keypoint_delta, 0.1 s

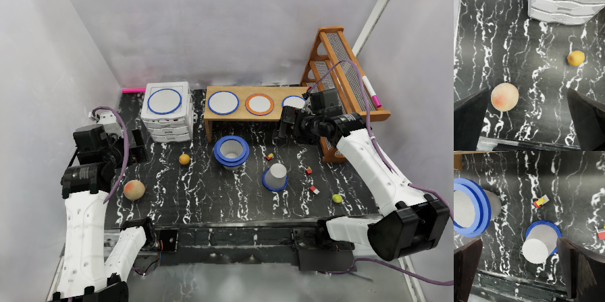R 196 632 427, -30 77 57, 93 36 1, 90. L -324 604 351, -11 64 76, 98 -5 18, 90. Camera 846, -2 86 51, 100 2 0

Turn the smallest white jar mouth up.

R483519495527566425538517445
